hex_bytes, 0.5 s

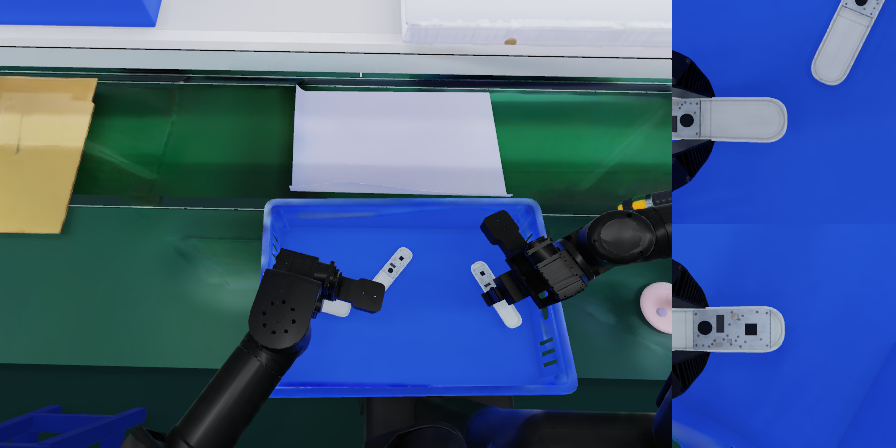R 339 815 137, 1 100 -1, 89 0 45, 33. L -45 807 123, -1 100 -2, -25 -3 -97, 33. Camera 869, 0 94 34, 100 0 0

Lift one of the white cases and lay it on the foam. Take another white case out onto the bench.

7C38513B97FE80003BC2D50C7663F480081179FC22
